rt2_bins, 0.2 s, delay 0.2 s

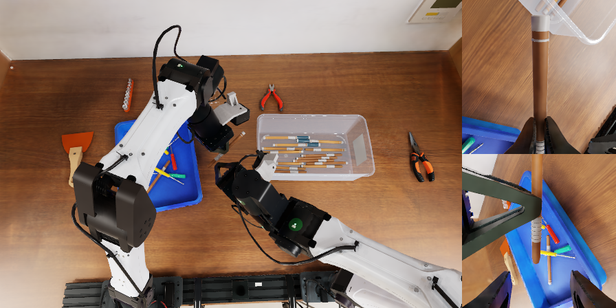R 263 36 177, 66 49 -57, -33 -49 -81, 43. L 328 37 165, -20 -34 -92, -73 -57 38, 7. Camera 67 30 794, 37 -2 -93, -3 -100 1

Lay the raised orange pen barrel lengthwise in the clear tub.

0 132 132 125 130 127 129 137 128 128 128 128 128 128 255
